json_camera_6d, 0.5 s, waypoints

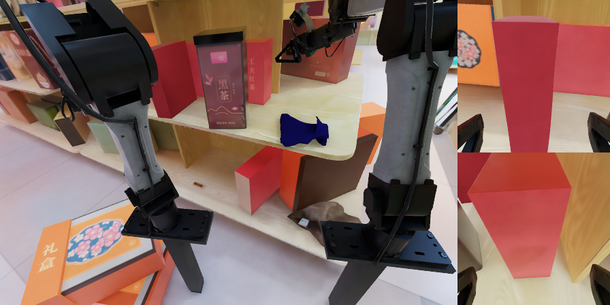R 185 -321 658, -74 11 66, 52 -54 66, 97. L -271 -222 616, 41 -52 75, 91 13 -40, 90. Camera 319, -9 -80 -59
{"right": {"position": [0.185, -0.321, 0.658], "rotation": [-0.433, -0.832, -0.347, 0.516, -0.545, 0.661], "gripper": 0.097}, "left": {"position": [-0.271, -0.222, 0.616], "rotation": [-0.115, -0.847, -0.520, 0.906, 0.126, -0.404], "gripper": 0.090}}

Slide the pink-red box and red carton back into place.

{"right": {"position": [0.193, -0.315, 0.652], "rotation": [-0.435, -0.829, -0.351, 0.501, -0.546, 0.671], "gripper": 0.098}, "left": {"position": [-0.276, -0.229, 0.597], "rotation": [-0.079, -0.835, -0.545, 0.905, 0.168, -0.390], "gripper": 0.090}}
